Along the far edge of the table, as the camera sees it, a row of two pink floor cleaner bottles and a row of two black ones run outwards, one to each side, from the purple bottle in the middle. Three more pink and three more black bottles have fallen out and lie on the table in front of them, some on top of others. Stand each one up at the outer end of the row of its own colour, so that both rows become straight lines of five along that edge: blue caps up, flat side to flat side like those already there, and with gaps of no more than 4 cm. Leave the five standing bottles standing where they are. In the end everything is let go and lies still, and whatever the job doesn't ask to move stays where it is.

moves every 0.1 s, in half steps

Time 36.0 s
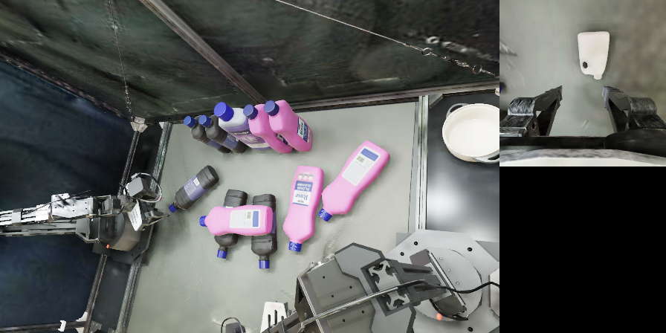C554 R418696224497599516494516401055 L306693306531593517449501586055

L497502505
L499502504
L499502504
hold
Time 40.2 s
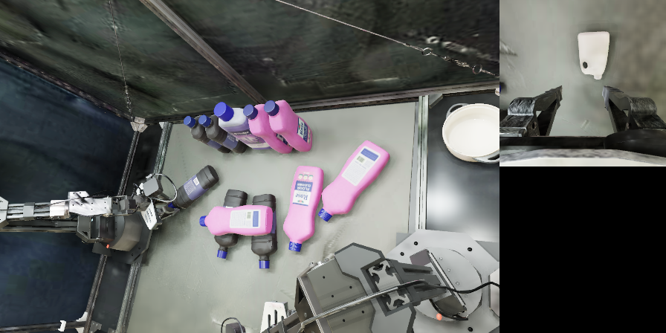C554 R418696224497599516495516401055 L309703308527595517448500585025

R495498505 L506468497490498516490
R491496508 L508464497488496516490
R489496508 L508462499488496516490
R485494510 L506462501488498516490
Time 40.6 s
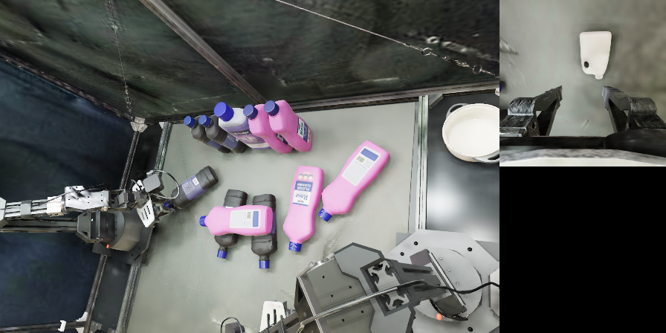C554 R418696225497599516496516401055 L309698307516598511447499585025

R486494512 L508462501488498516490
R484494513 L508462501487498518490
R482492511 L508460501487498518490
R482492513 L509460503486496516490
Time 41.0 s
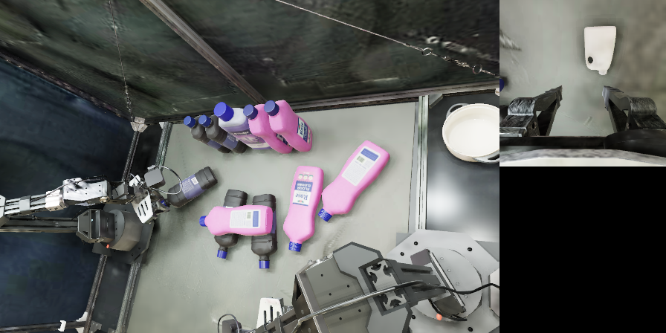C554 R416695226497599516496516401055 L309692306504600503446499584025

R484492513 L508462501488496516490
R482492513 L510462500489496518490
R480492515498502500500 L510462500487496518490
R480492515 L510460500487496518490
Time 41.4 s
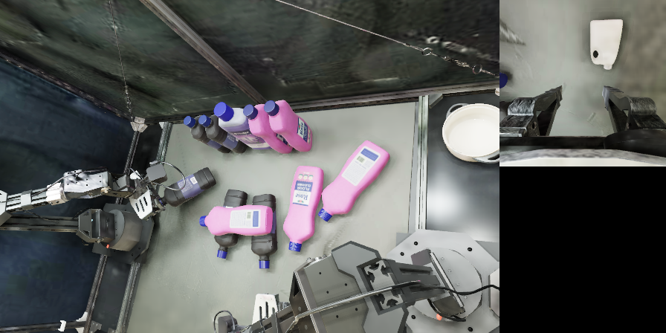C554 R414694228498599516496516401055 L309686306492600496445499583025

R481492517 L510460500487496518490
R481490517 L510460500485496519490
R478490516 L512462500484494517490
R479490518498504500500 L512460500484494517490
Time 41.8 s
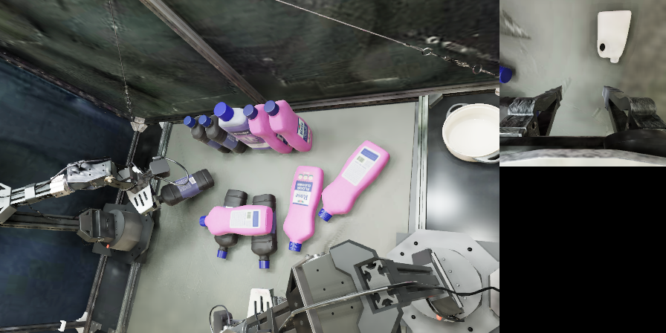C554 R412693231498599516496516401055 L310680305480597487442499582025

R477490518 L512460498485494519490
R477490520 L512460498483494521490
R475488520496504501500 L512458498483494521490
R475488522 L512458498481492521490
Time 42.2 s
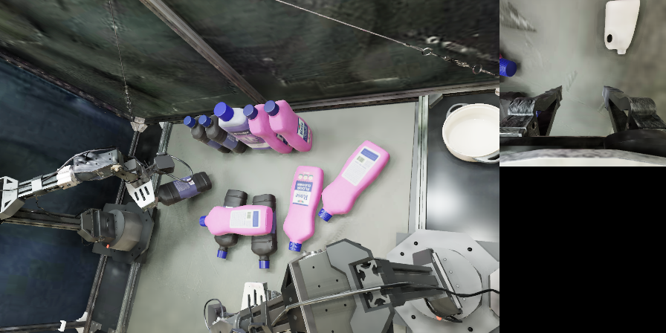C554 R408692234499599515496515401055 L311675304467592477440498580025

R473486523 L512458500481492521490
R472486525 L512460500479492522490
R471486523 L512462500479492522490
R472486525496502501500 L512462500479492522490
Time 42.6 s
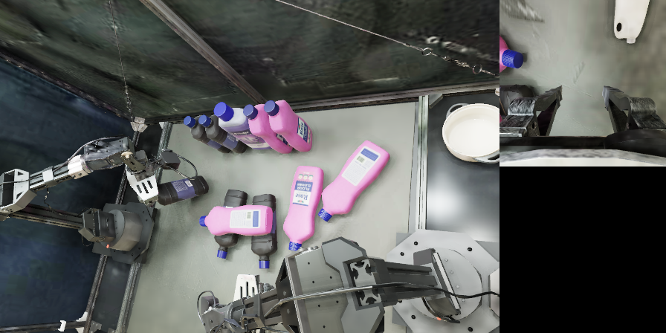C554 R405690238499599514496514401055 L313669304455582465437498578025

R470486525 L510464500480490524490
R470486525 L510466500479490522490
R470486527 L510468500477490522490
R472486525 L510468500479490522490
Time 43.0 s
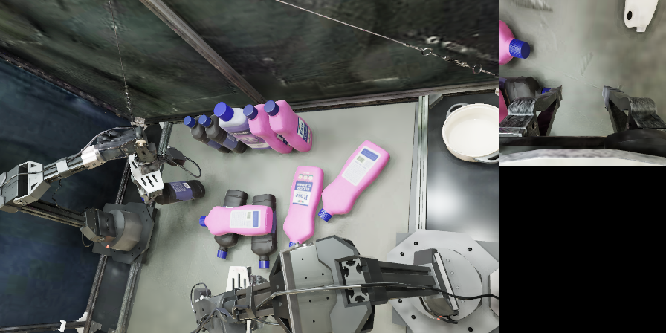C554 R400689241500599513496513401055 L314665304446570453433498575025

R472486527496504501500 L509466503481486517490
R472486525 L509464503482484515490
R470484525 L509462505482482513490
R470484525 L511464506484478511490
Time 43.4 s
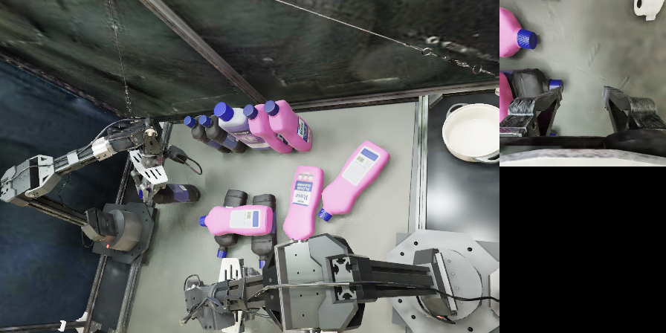C554 R396688245501599512496512401055 L316661304444558441427498568025

R472484525 L511466508485476508490
R472484527496502503500 L511470508485476508490
R470484527 L511472508485474507490
R470484527 L511476508485472505490
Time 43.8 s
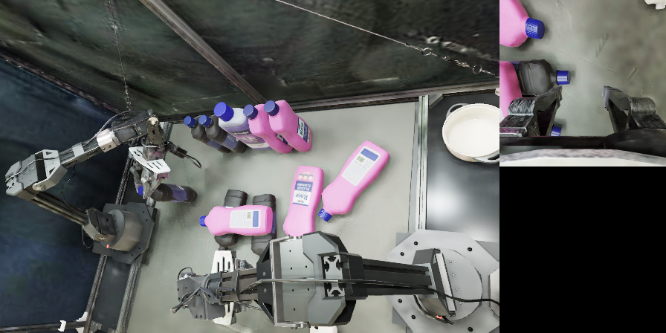C554 R392686249501599511496511401055 L318659306450549429417497556025

R472484527 L512476510487472504490
R472484525496502503500 L514478512486472502490
R470482527 L514480514486470502490
R470482527 L514480514486470502490
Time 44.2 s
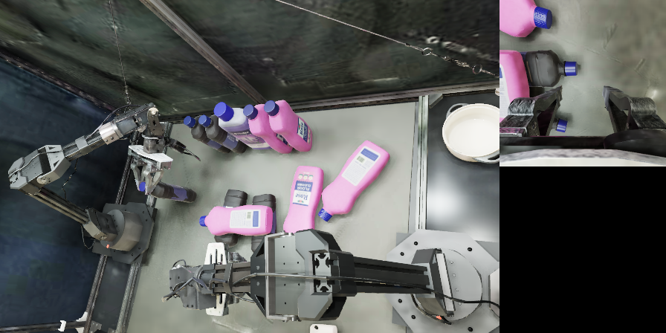C554 R388685253501600510496510401055 L320658307462542418409497541025

R470482527 L513480516488470500490
R470482527496502503500 L513482516489470498490
R470482527 L513484516489470498490
R470484527 L513484516491468497490
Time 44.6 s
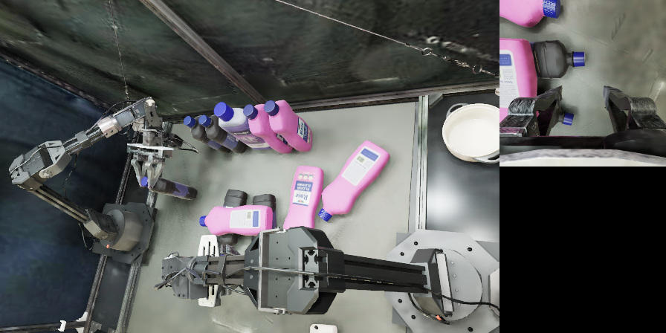C554 R384684257501600509496509400055 L322657311477538411403497524025

R470482527497504505500 L513484516494468499490
R472482527497502505500 L513484518493468497490
R472480529 L513484520495468497490
R470480527 L513484520497468494490
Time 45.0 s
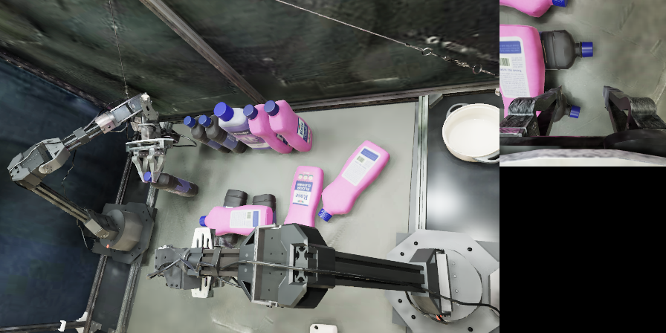C554 R380682261501600508496508400055 L325658314494536407400496505025

R470480527 L515482520497468494490
R470482527497502505500 L516480522499466494490
R472482529497502505500 L516478522501466494490
R473482531497502505500 L514476524501466494490
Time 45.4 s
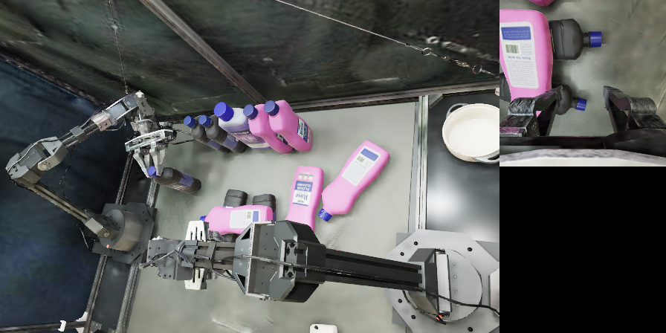C554 R376681265501600507496507400055 L327659318512535407401495486025

R472480529497502505500 L514476526501466492490
R472480527497502507500 L516476526501466492490
R472480529497502507500 L517476528503466493490
R472482527497502507500 L517476528503466493490
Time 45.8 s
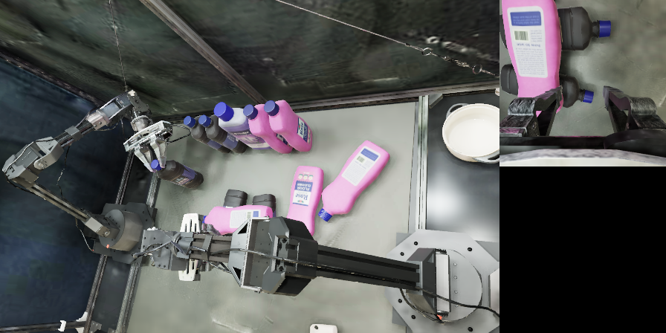C554 R371681269500600505496505400055 L330660323530536412406495466025

R472482529499502506500 L517474530503464491490
R472482527499502506500 L517474532501464492490
R474482529499502506500 L515474532501466492490
R474482529497502507500 L517474532503466493490
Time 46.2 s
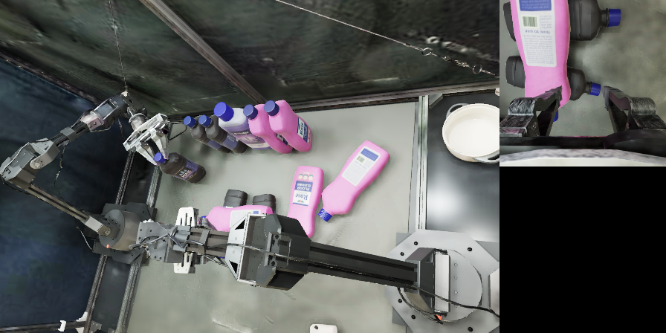C554 R367680273499600505496505400055 L333660329547536419415495448025

R474482527497502509500 L517474532503466493490
R474482527497502509500 L518472534503466491490
R476482526499502508500 L515472532503468491490
R476484526499502508500 L515472532503468491490
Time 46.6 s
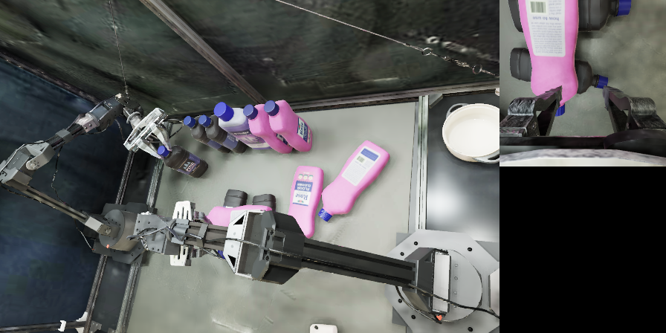C554 R364680277497600504496504400055 L335660334561537430426495433025

R478484526497502509500 L516472534503468493490
R478486526497502509500 L516470536505468493490
R478486526499502508500 L516470534505468493490
R478488524499502508500 L516470536503468491490
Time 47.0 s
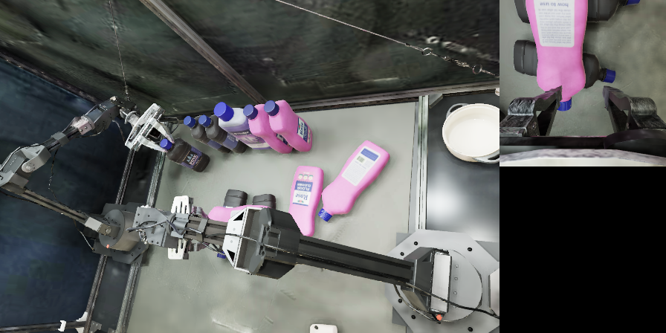C554 R361681280495600503496503400055 L338661340572538442439495421025

R480488524497502509500 L516472536503468491490
R484484517497502509500 L510470525503478491490
R487484518499502508500 L510470525505480493490
R485486519499502508500 L510470525505478493490
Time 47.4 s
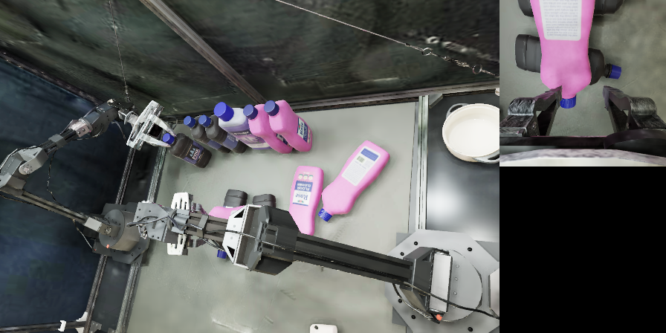C554 R359682282494600502495502400055 L340661344579538452450496414025

R483486519500502510500 L511470529503476493490
R483486519498502511500 L508470527503478491490
R486484516499502508500 L506470521505484491490
R488484514499502508500 L505470519505484493490
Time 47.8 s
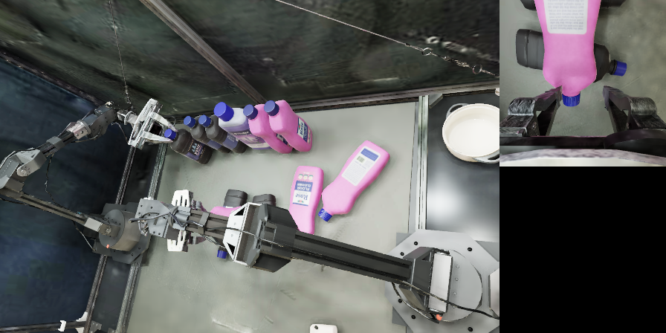C554 R357684284492600502495501400055 L341661347584538460459496409025

R486484512499500508500 L507470521505484493490
R486484514499500508500 L507472521503484493490
R488484514499502508500 L507470519503484491490
R488484514499502508500 L505470519503486493490
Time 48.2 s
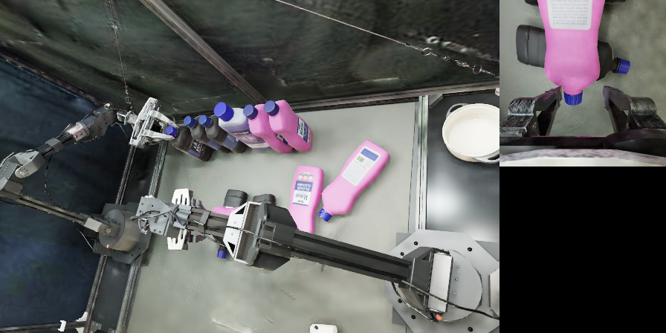C554 R356685285491600502495501400055 L342661350586538467466496406025

R488484512499502508500 L505470517505486493490
R488482512499502508500 L503470518505486493490
R490482512499502506500 L504472513505490493490
R490480512499502508500 L504470513503490493490
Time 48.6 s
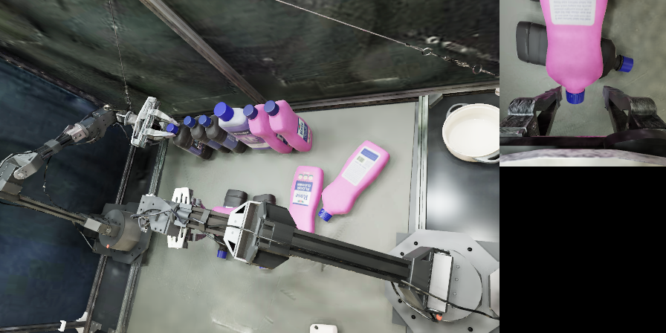C554 R355685286490599501495501400055 L343661352588538472471496404025

R490482512499502508500 L505470515503490493490
R490482514499500508500 L505470515505488491490
R490484514499500506500 L505470515505488491490
R490484512499502506500 L505472515505488493490
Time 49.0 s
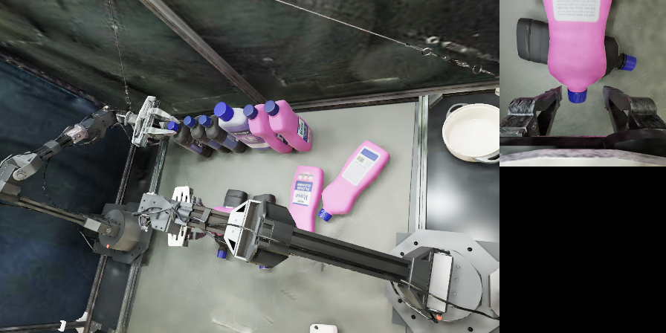C554 R354686287489599501496500400055 L344661354590538477476496403025

R490482514499502508500 L505472515505488493490
R490482512499502508500 L505470515505488493490
R492482511499502508500 L504470513505490493490
R493482509499502506500 L503470508505494493490
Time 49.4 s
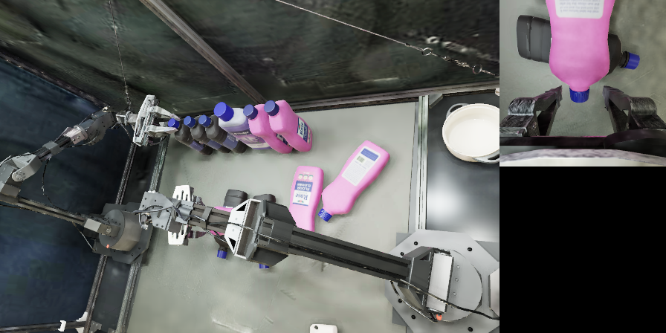C554 R354687288488599501495500400055 L344661356591538482482497402025

R495480507499502506500 L503470506503496493490
R495478507 L503472504503498493490
R495478507 L503470504505498493490
R495478505 L503470504505498493490
